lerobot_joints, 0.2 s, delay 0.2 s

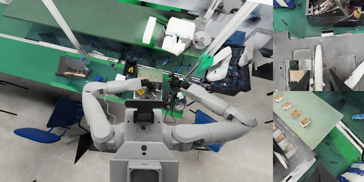R joints -54 -80 84 122 -72 -27 -6, 485 -251 223, 51 43 -75, 64 -77 0, 0. L joints 59 29 -93 -100 29 39 29, 430 -139 125, -3 -53 -85, -98 17 -7, 28. Camera 8 28 1436, 30 1 -95, 1 -100 -1
{"right_j1.pos": -54.4, "right_j2.pos": -79.6, "right_j3.pos": 84.1, "right_j4.pos": 121.6, "right_j5.pos": -72.2, "right_j6.pos": -27.2, "right_j7.pos": -5.5, "right_grip.pos": 0, "left_j1.pos": 58.6, "left_j2.pos": 29.3, "left_j3.pos": -93.4, "left_j4.pos": -100.4, "left_j5.pos": 29.4, "left_j6.pos": 39.1, "left_j7.pos": 29.3, "left_grip.pos": 31}

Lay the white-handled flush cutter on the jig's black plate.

{"right_j1.pos": -54.4, "right_j2.pos": -79.6, "right_j3.pos": 84.1, "right_j4.pos": 121.6, "right_j5.pos": -72.2, "right_j6.pos": -27.2, "right_j7.pos": -5.5, "right_grip.pos": 0, "left_j1.pos": 60.3, "left_j2.pos": 30.4, "left_j3.pos": -91.7, "left_j4.pos": -104.2, "left_j5.pos": 30.9, "left_j6.pos": 42.6, "left_j7.pos": 30.0, "left_grip.pos": 32}
